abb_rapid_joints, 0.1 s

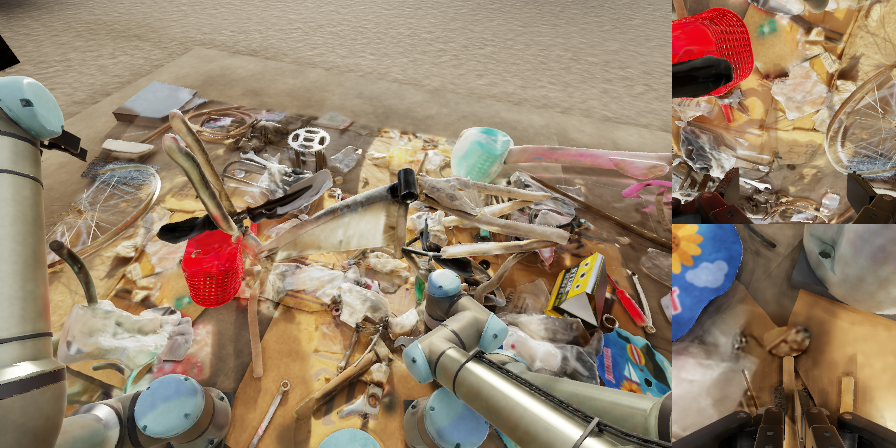R joints -57 -63 -157 -67 92 14, 175 -332 22, -27 -11 -96, -33 94 -2, 12. L joints 110 -107 81 -90 -99 17, 378 528 564, 46 0 -89, -1 100 0, 88. Camera -121 -48 960, 65 2 -76, 4 -100 1
T_ROB_R: MoveAbsJ [-57.4,-62.8,-156.6,-67.2,92.4,14.0], vmax, fine, tool0;
T_ROB_R: g_MoveTo 12.0;
T_ROB_L: MoveAbsJ [109.6,-107.4,80.6,-90.0,-99.2,17.4], vmax, fine, tool0;
T_ROB_L: g_MoveTo 87.6;

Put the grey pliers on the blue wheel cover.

T_ROB_R: MoveAbsJ [-59.3,-63.1,-155.6,-70.1,92.5,11.9], vmax, fine, tool0;
T_ROB_R: g_MoveTo 0.2;
